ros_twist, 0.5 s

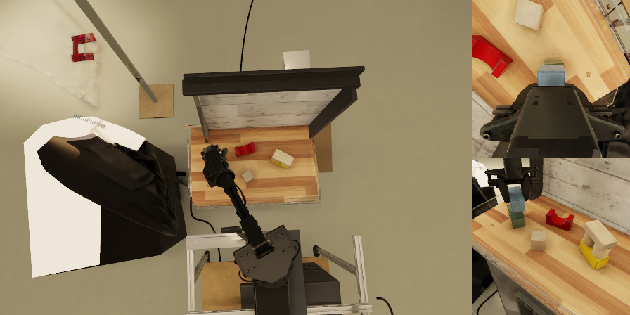R 284 134 75, -1 -1 -100, -80 60 0, 29. Camera 172 86 910, 16 -1 -99, -5 -100 0

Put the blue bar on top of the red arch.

twist: {linear: {x: 0.000, y: -0.001, z: 0.001}, angular: {x: 0.00, y: 0.00, z: 0.00}}
gripper: {position: 0.018}
